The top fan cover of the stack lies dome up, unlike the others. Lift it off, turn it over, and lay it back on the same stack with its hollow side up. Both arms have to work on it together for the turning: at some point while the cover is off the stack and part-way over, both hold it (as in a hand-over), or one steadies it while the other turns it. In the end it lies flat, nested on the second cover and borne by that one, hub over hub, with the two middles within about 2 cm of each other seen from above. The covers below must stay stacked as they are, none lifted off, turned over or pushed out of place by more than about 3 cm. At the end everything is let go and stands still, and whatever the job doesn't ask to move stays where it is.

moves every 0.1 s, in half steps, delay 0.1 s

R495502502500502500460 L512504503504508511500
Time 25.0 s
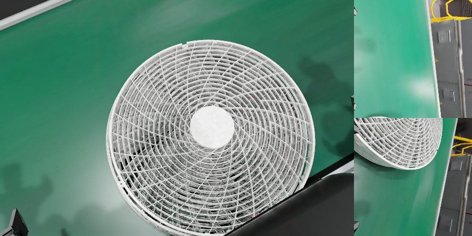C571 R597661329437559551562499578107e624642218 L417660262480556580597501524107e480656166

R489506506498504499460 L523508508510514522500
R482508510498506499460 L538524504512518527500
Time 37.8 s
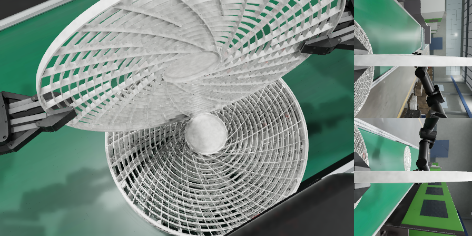C571 R554620326405508470470509595014e653593275 L463619296595506530531493405014e412611194

R503510508439498503490 L511514490451494469490
R504516511438500500490 L511520490450492466490e505514480
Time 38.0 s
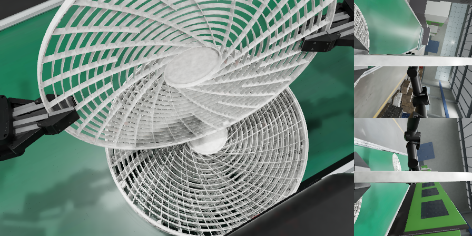C571 R554620327405502468470524592014e652592277 L464620295595501532532477408014e412611193

R503518512439502499490 L509526489450490466490e507518479
R503522512438504496490 L509530489450488464490
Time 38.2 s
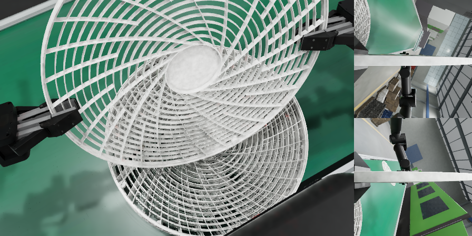C571 R555622328405495469470545584014e651591279 L465621295593496537531456416014e412611191

R503526512438506496490 L509534491450486464490
R502530514441510495490 L508542493450484466490
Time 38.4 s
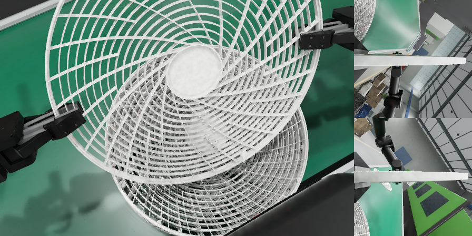C571 R555625330404490473473564572014e650591281 L465623295590491543529438427014e413612189

R502536514440512492490 L508546493449484468490
R502540514441514490490 L508550493449486468490
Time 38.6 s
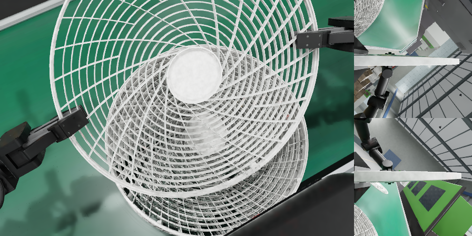C571 R555629331403488480478579557014e650591282 L465627296585489551525422442013e413613187

R500542513441516489490 L507552494449484468490
R502542510446516489490 L505552494452484471490
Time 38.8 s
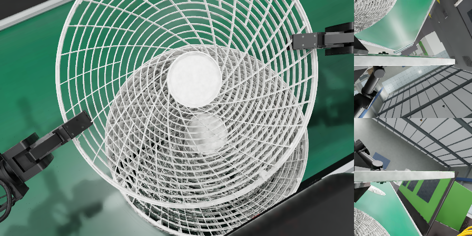C571 R555633333401489488485590540013e649591283 L465631296580490559518410459014e413613185

R503542508450516488490 L506552492454486475490
R501536507459516488490 L504544495462488478490e508514482
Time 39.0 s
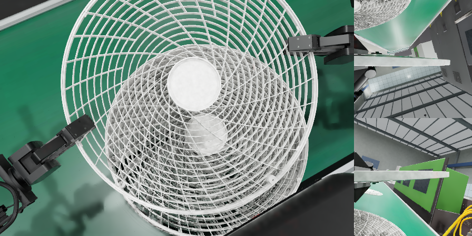C571 R555638334400492496492597522013e649591283 L465636296575493565511403477014e414614183

R502528505467512490490 L504538495470490484490e509514484
R503518503478508495490 L503524497480492486490
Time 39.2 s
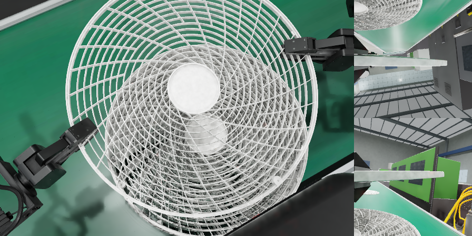C571 R555642334400497502498600509013e649591282 L465640296572498569506401491014e414614181

R503510503486508498490 L504514495487496490490
R501504503491504500490 L504506495495500496490
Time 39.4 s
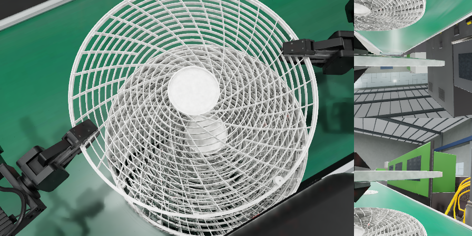C571 R555644335400500504500600503013e650591282 L465642297570500571503400497014e415615180

R502498501 L504504495
R502496501 L503502497
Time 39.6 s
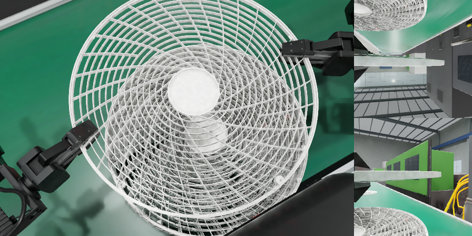C571 R555645335400501505501600501013e650591282 L465642296570500571502400499014e415615180

R502496501 L503502497
R502496501 L503502497
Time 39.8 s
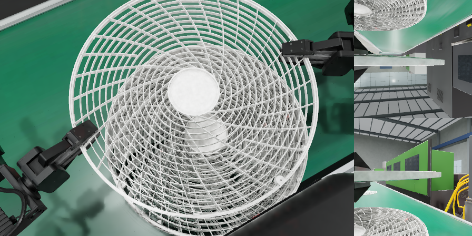C571 R555645335400501505501600500013e650591282 L465642296570500571502400498014e415615180

R502496501 L503502497
R502496501 L503502497
R502496501 L503502497
R501496503
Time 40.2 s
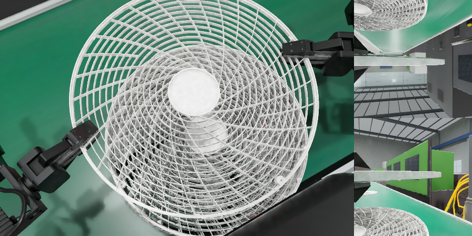C571 R555645334400500505500600500014e650591282 L465642296570500571502400498014e415615180

hold
hold
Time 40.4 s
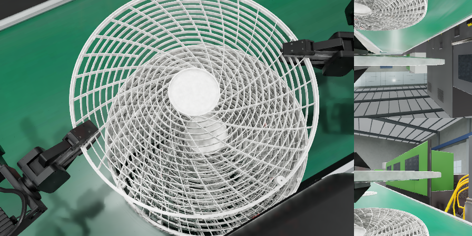C571 R555644334400500505500600500014e650591282 L465642296570500571502400498014e415615180

hold
R503498503500502500540
R506498505500502500540
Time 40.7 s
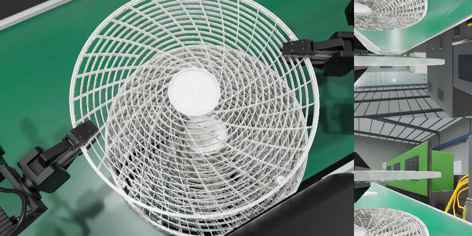C571 R555644335400499506499600500018e650591282 L466642296570500571501400498014e415615180

R519506506501500498533
R531508510502498496514 L497496503
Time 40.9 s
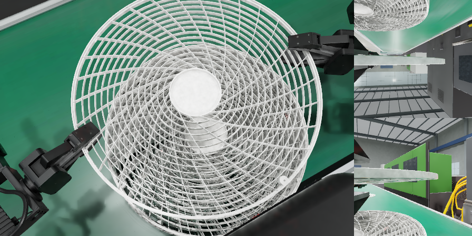C571 R556643336400498506498600499046e650591282 L466643296570500571501400499013e415615180

R554508522 L497496503
R572506531 L498496504
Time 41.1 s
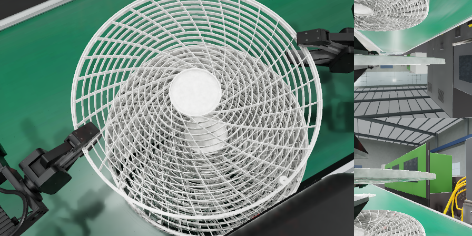C571 R560643337400498506498600500054e650591282 L466643296570500571501400499013e415615180

R566508530 L500500500
R550510521 L499502497
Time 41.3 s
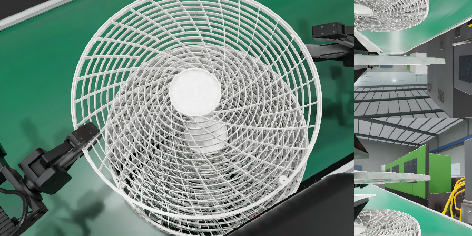C571 R568643340400498506498600500055e650591282 L466643296570500571501400499013e415615180

R525514507512500483500 L500512491500498500490
R509518500522502471500 L500520487
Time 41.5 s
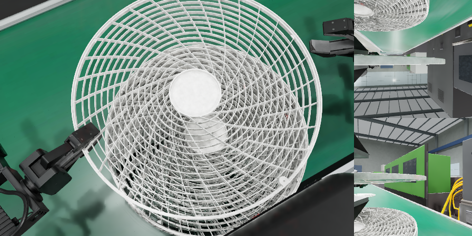C571 R572644342400500506501600501055e650591281 L466644295570500571501400499013e415615180

R503514497533506460460 L503530479498496499490
R502518496541506453460 L502534477
